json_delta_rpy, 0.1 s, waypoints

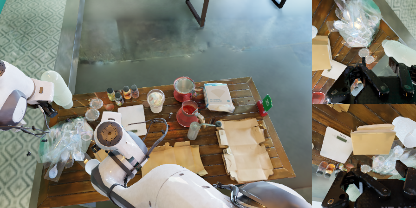R 367 202 216, 30 22 -93, -60 80 0, 80. L 483 419 322, 24 6 -97, 72 66 22, 58. Camera 44 9 1053, 50 -2 -87, -7 -100 -2

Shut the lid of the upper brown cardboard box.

{"right": {"position": {"x": 1.8, "y": -3.5, "z": -3.4}, "rotation": {"roll": -0.3, "pitch": -0.3, "yaw": 0.0}}, "left": {"position": {"x": -0.1, "y": 0.1, "z": -0.1}, "rotation": {"roll": -0.2, "pitch": 0.6, "yaw": -0.2}}}
